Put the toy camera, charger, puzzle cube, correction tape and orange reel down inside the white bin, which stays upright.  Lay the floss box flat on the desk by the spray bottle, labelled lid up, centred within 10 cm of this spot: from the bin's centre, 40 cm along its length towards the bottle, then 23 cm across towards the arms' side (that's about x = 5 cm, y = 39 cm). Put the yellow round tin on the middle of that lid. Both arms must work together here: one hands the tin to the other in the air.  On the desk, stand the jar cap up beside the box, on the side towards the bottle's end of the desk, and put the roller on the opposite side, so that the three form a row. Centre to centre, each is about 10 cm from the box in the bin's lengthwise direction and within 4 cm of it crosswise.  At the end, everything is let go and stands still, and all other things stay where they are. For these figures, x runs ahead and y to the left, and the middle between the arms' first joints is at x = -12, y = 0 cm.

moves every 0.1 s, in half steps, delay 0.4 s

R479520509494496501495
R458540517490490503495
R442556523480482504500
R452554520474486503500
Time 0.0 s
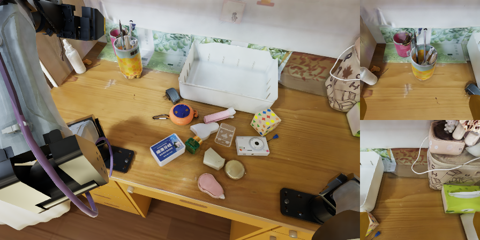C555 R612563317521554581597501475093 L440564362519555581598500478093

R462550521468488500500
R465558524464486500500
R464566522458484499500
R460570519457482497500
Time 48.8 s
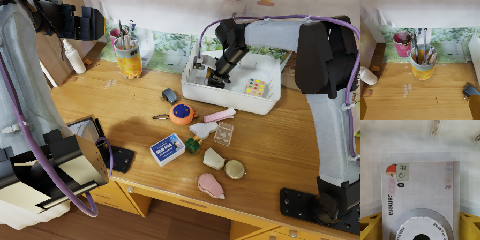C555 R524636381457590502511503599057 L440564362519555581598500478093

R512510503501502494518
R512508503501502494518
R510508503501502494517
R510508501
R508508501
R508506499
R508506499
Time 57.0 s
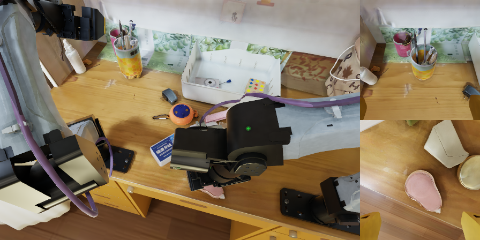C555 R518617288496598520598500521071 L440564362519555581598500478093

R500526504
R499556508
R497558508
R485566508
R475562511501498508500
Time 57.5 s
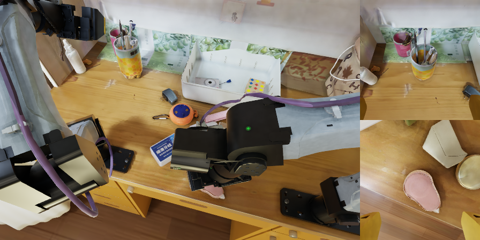C555 R519617288497598520598499521071 L440564362519555581598500478093

R475564513501498508500
R476558515501498508500
R475538513501498508500
R477532513501498508500
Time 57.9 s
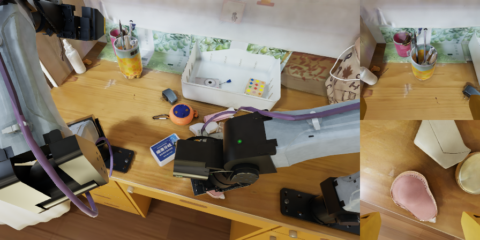C555 R521626288500598520598496521071 L440564362519555581598500478093

R481528510501498508500
R487530512
R489530511
R487526512
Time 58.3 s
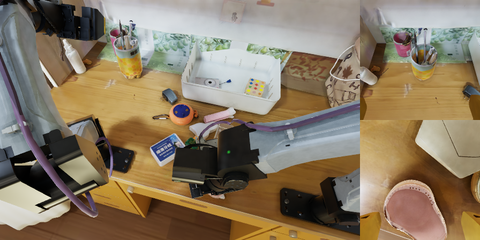C555 R520634288499598520598496520071 L440564362519555581598500478093

R487520510
R489516509
R491516509
R491508507
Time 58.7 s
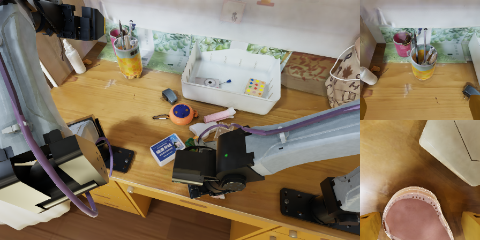C555 R519637289498598520598498519071 L440564362519555581598500478093

R493502505
R495502505500496500460
R495502507500496500460
R495502505500496500460
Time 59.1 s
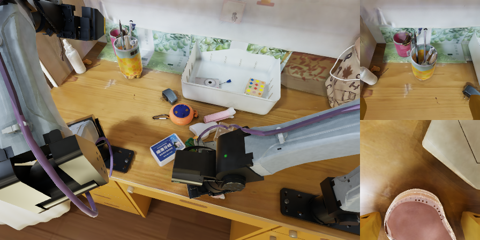C555 R519637289497598520598499519071 L440564362519555581598500478093

R495502505500496500460
R495502505500496500460
R495502505500496500460
R495502505
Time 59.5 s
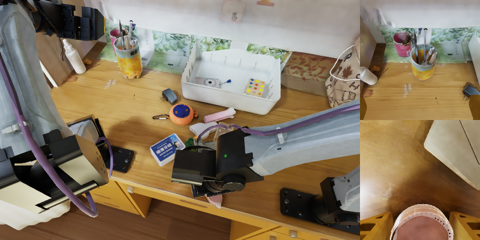C555 R519637289497598520598499519049 L440564362519555581598500478093

R495502505
R495502505
R495502505
R494502503
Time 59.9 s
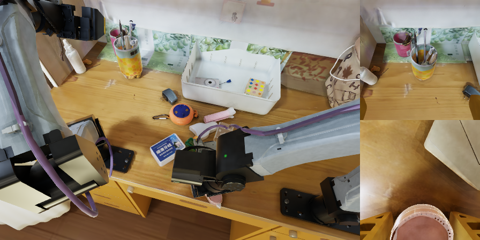C555 R519638289497598520598499520049 L440564362519555581598500478093

R496502502
hold
hold
hold
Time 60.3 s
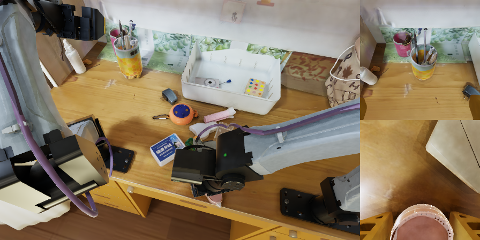C555 R518638290497598521598499521049 L440564362519555581598500478093

hold
R498468500
R498432498
R498388498
R504352496
R519336506
R536334516498498496490
R559382539497494492490
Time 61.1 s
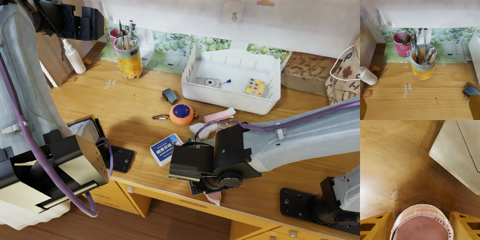C555 R517634290497598521598499521049 L440564362519555581598500478093

R569428554497490490490
R574460562497486488490
R551470536495484495490
R540474533496480498490
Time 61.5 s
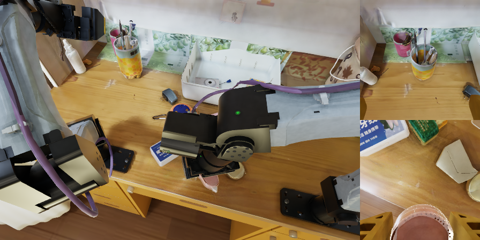C555 R513612294492597522598503520049 L440564362519555581598500478093

R537474540496478502490
R541476556495476505490
R531478539495480507490
R522480536495476509490
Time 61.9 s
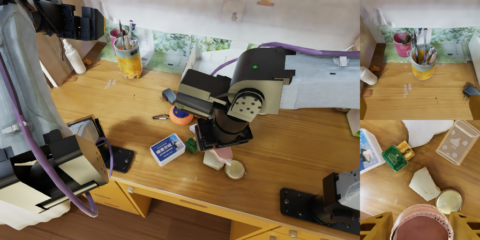C555 R521608306498598522598497521049 L440564362519555581598500478093

R517478542497476510490
R521478556497476512490
R511478545499480512490
R503478546499476512490
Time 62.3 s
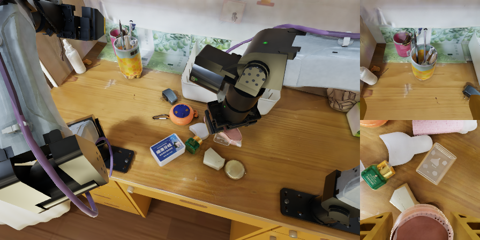C555 R528607317500598520596494526049 L440564362519555581598500478093

R500478552500474514490
R504480568500476514490
R500484554499480512490
R496484553499478512490
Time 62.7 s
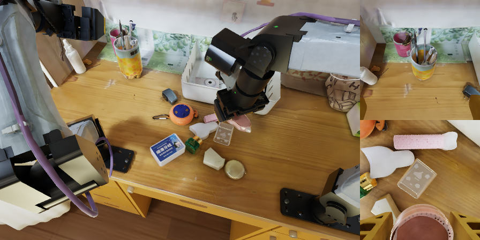C555 R534607326500598519595494532049 L440564362519555581598500478093

R497482557499476512490
R503482572500476514490
R498482555501480512490
R496484553501478512490
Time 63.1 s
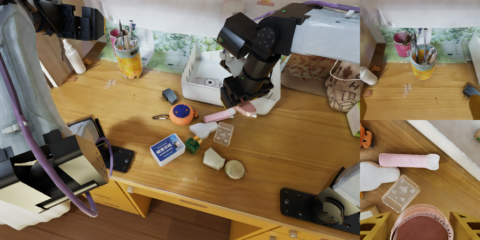C555 R539607337499598518592494538049 L440564362519555581598500478093

R497482557501476512490
R501482572500476514490
R502484554499480512490
R500484550499478512490
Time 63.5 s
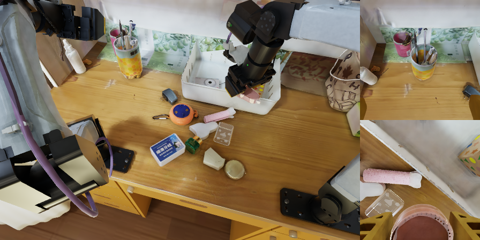C555 R543607348498598517590495543048 L440564362519555581598500478093

R498484551499476512490
R502482564497476512490
R503486546497482510490
R505488542495480509490
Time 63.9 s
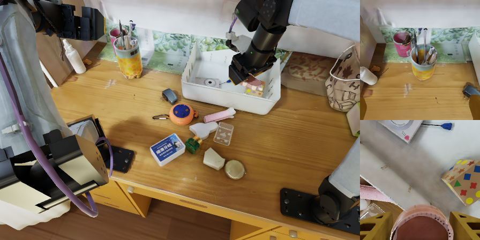C555 R547607360495598518587495549048 L440564362519555581598500478093

R503486542495478509490
R505484560495476511490
R505488542495482511490
R504502534493482509490
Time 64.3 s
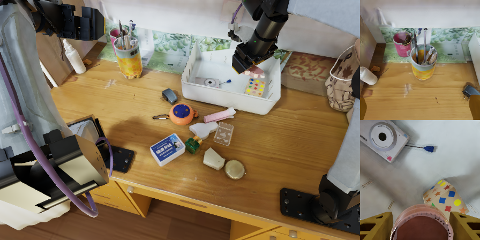C555 R551607372493598519584495555048 L440564362519555581598500478093

R502514532491482509490
R500520548493482511490
R500544534493486511490
R493562511493488511490
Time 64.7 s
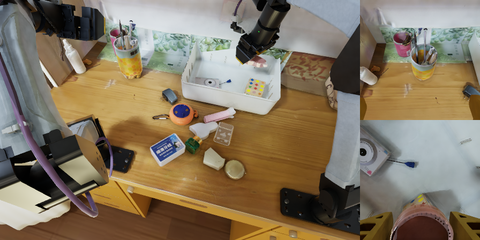C555 R555607384492598519580495560048 L440564362519555581598500478093

R481572496495488511490
R472552499501490512490
R471546508506492513490
R469542514508494515490
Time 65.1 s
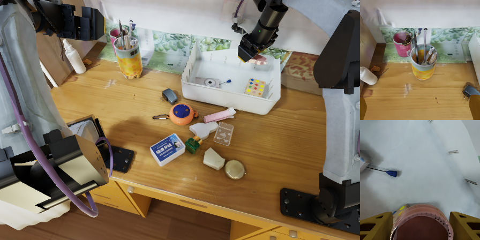C555 R559613391492598515577496564048 L440564362519555581598500478093

R469544510508496513490
R471538508506496513490
R471532508506496513490
R471526508506496513490
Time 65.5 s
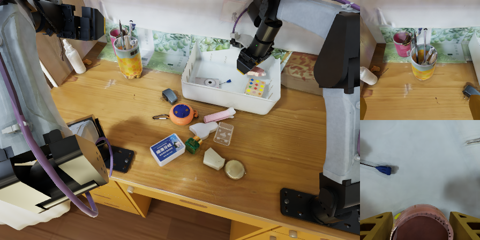C555 R560625390493599511575498566048 L440564362519555581598500478093

R472524503504496514490
R472522501501496512490
R472520499501496512490
R473520497499496512490
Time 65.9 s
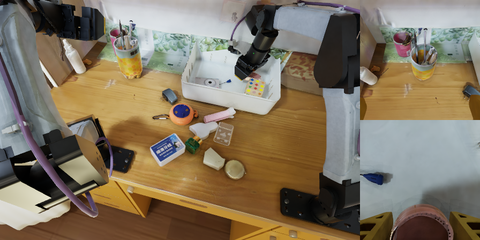C555 R560631391492599513575497566048 L440564362519555581598500478093

R473522495499496512490
R473520495499496512490
R473514495499496512490
R473508495499496512490
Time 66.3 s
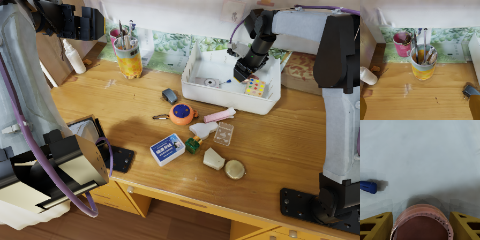C555 R560635391492599515575496566048 L440564362519555581598500478093

R473504495499496512490
R473504495499496512490
R475504493497496512490
R473504493497496512490
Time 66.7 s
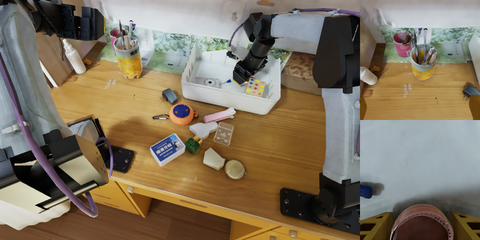C555 R560637391492599515575496566048 L440564362519555581598500478093

R473504493497496512490
R475504493497496512490
R473504493497496512490
R475504493497496512490
R473504493497496512490
R475504493497496512490
R475504493497496512490
R473504493497496512490
R475504493497496512490
R475504493497496512490
R475504493497496512490
R473504493497496512490
R473504493497496512490
R477502495497496510490
R479502494499496508490
R481502494499496508490
R481502494499496508490
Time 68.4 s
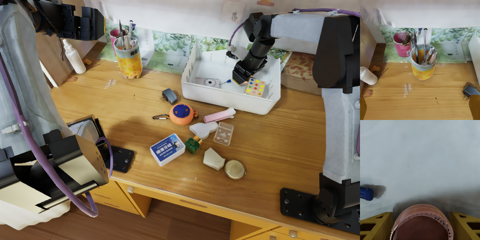C555 R559637392491598515575497566048 L440564362519555581598500478093

R481502494499498508490
R481502494499498508490
R481502494499498508518 L523518493498502500500
R481502494499498508518 L544534485496502500500
R481474494499498508516 L560550479488502499500
R481446490497498506500 L550552482484494500500
R483438492497498506500 L522536495486484502500
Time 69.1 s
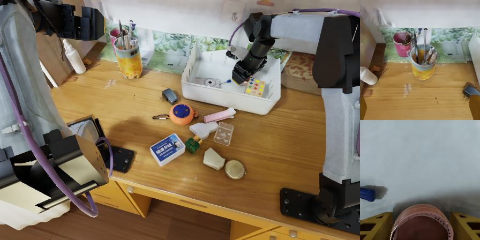C555 R559637392490598515575498566049 L440565362519555581597500478093

R485410496499498506500 L514542500484478504500
R489398491499498506500 L514542500484476504500
R490386485 L532550496482484504500
R490408481 L512542503484480504500
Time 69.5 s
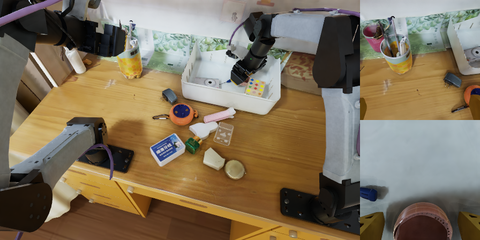C555 R558636392489598515575498566065 L454572356531561573593498462093

R502416466501504508500 L516548502483480506500
R512422452505510511500 L526552497481484506500
R522408445512516515500 L547562486477494507500
R517400470520516516500 L527552493481490506500
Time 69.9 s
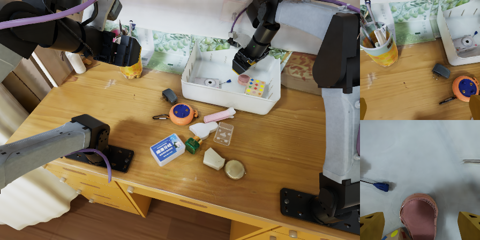C555 R558624394488598516575498566065 L462578353533567566591495460093

R518406484528520519500 L527550493483488508500
R520426482529524521500 L535550490483492506500
R526442467527526521500 L552560484481498508500
R516440484526522519500 L537548492485496508500
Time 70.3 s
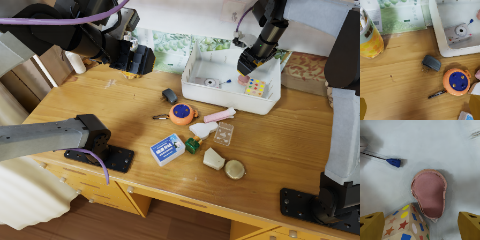C555 R561620386488598513577501564065 L470585351533575558591492459093

R517436490530524519500 L541544493486496504500
R521440487534526518500 L549542492486498502500
R532446468532530518500 L563552485482502502500
R524444483530524515500 L551542488486502502500
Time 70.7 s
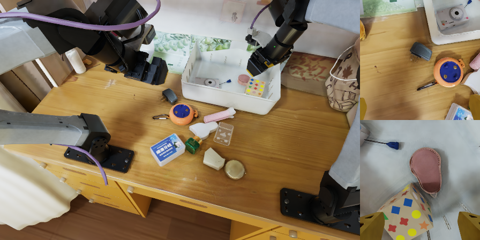C555 R566615379485597520583501557065 L477593348530583547590491458093

R527440487530526513500 L553548488486502502500
R532444480530528513500 L556550483488502499500
R545452458525534511500 L568554480488504499500
R555448451521538508500 L555556485490502499500
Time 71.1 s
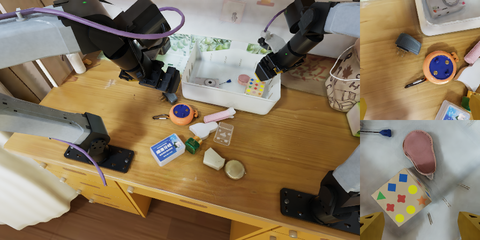C555 R572614372484594529588501547065 L485599346528588539590491457093

R555446455517540504500 L538552496
R557452455512540501500 L524546501
R562462446504540498500 L516532502
R567468436494542497500 L510520501
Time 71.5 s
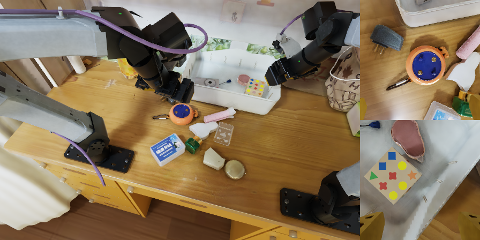C555 R578612365485592536594501535065 L493607343527591531588490454093

R559474437490536497500 L506510501
R558476431483536496500 L502510500
R559478422477538497500 L500512498
R549476434481532496500 L498512496
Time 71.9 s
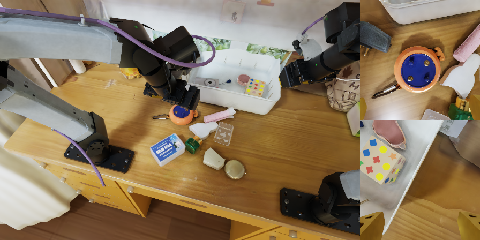C555 R587608358491591541598502518065 L497613343528591530588488455093

R547468438486528498500 L498512496
R542460447490524497500 L496514496
R542456451492522497500 L496514498
R535458458494520497500 L496514498
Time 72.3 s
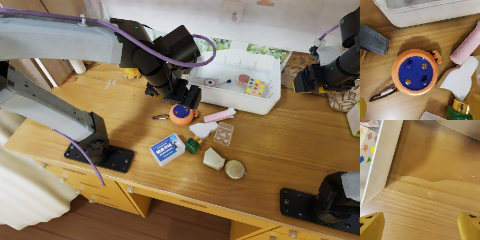C555 R595609349497595531600502502065 L498612343529591530588487455093

R522462467498514496500 L496512498
R519464470501510494500 L496512498
R519464474503508494500 L496512498
R521464475505508493500 L496512498
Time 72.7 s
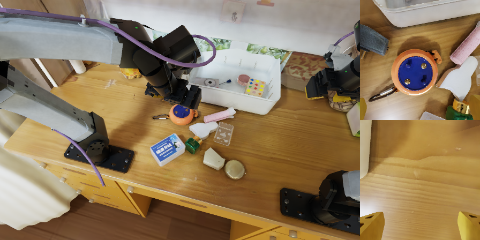C555 R602608342499598522600503491065 L498612343529591530588486455093

R519466476505506493500 L496512498
R518468478505502493500 L496512498
R517470476503502494500 L498508498
R515472476503500494500 L498504500
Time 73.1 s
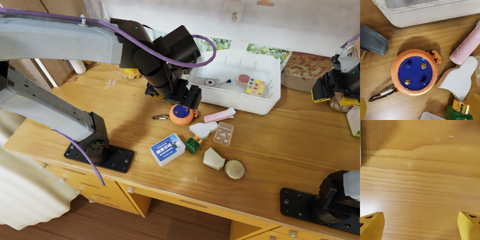C555 R604607338500598518599503486065 L498612343529591530588486455093

R510472481504500496500
R506472483505500495500
R503472488505500495500
R501474488505500495500
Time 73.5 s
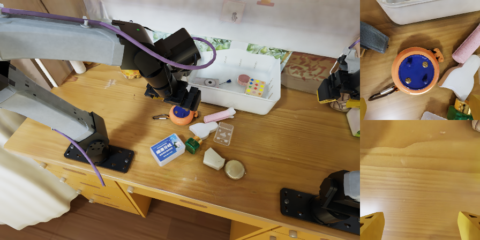C555 R607607336501598518599502484065 L498614343528591529589487455093

R501474490505500495500
R501474490505500495500
R501474490505500495500
R501474490505500495500
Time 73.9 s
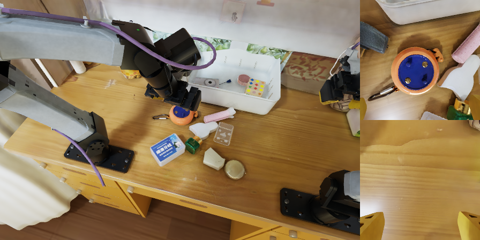C555 R608607336501598517599502484065 L498614343528591529589487455093

R501474490505500495500
R501476492505500495500
R502484496
R504490500
R504494502
R504494504
R504494504
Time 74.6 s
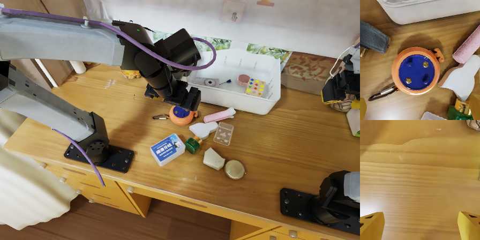C555 R608604334502598519599502484065 L498614343528591530589487456093

R504494504
R504494504
R504494504
R502494504
R502494504
R502496502
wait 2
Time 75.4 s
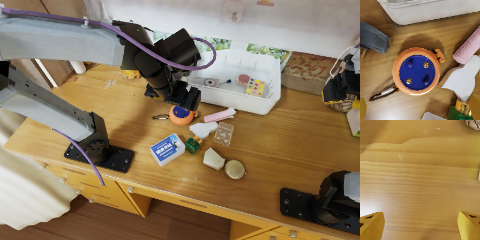C555 R608604334502598519599501484065 L497614343528591530589488456093

hold
L506522503
L511544507
L515564510500502500500
L520564514
L524538515503504494500
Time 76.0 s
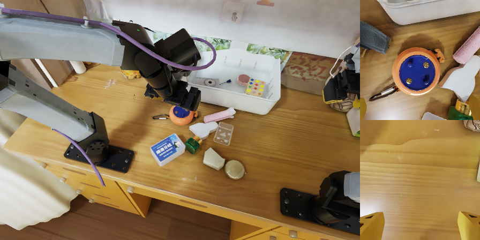C555 R608604334503598520599501484065 L498614343528591530589488456093

L524528517503504492500
L524522517503504492500
L518528514503504494500
L514528512
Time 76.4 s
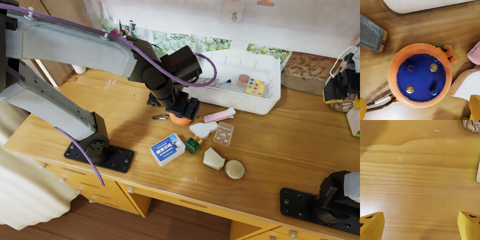C555 R608603334503598520599501484065 L498625343524593529589491456093

L512520513
L512514515
L510512513
L507514511
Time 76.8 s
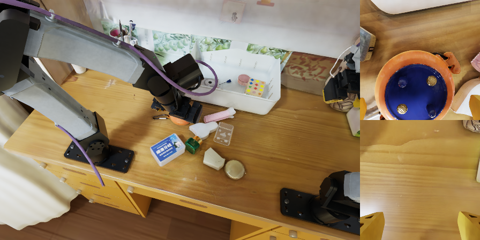C555 R608603334503598520599501484065 L500631344526592529589489455093

L505516509
L505516509
L503508510
L503502508
